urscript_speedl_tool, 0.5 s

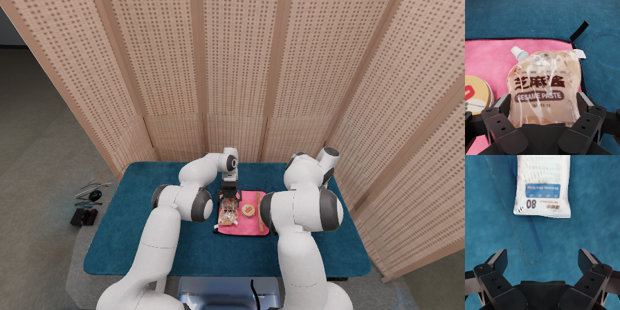R 445 977 640, -1 100 0, -96 -1 27, 85. L 7 1063 594, -1 70 -71, -100 0 1, 78. Camera 1098, 2 73 68, 100 -2 0

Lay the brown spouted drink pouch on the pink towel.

speedl(in_tool([0.000, 0.000, 0.000, 0.00, 0.00, 0.00]), a=5) # right
rq_move(1) # right
speedl(in_tool([-0.023, -0.001, 0.022, 0.00, 0.00, 0.00]), a=5) # left
rq_move(0) # left
